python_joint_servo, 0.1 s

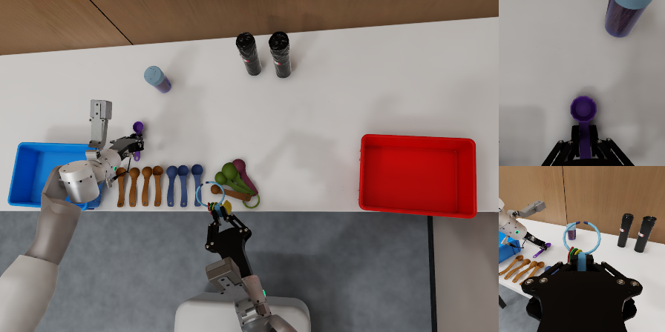R joints 14 37 -48 -118 40 15 -30, 473 -43 199, 89 39 -24, 40 -91 -1, 11. L joints -59 16 57 -28 -64 35 8, 689 248 14, 59 -3 -80, -5 -100 0, 12. Camera 447 -216 861, 18 17 -97, 1 -99 -17
right.servo_j([0.244, 0.645, -0.839, -2.055, 0.694, 0.263, -0.525])
right.gripper.move(0.011)
left.servo_j([-1.036, 0.275, 0.991, -0.486, -1.111, 0.616, 0.134])
left.gripper.move(0.012)

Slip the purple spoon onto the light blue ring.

right.gripper.move(0.000)
left.servo_j([-1.035, 0.282, 0.981, -0.504, -1.124, 0.634, 0.149])
left.gripper.move(0.001)
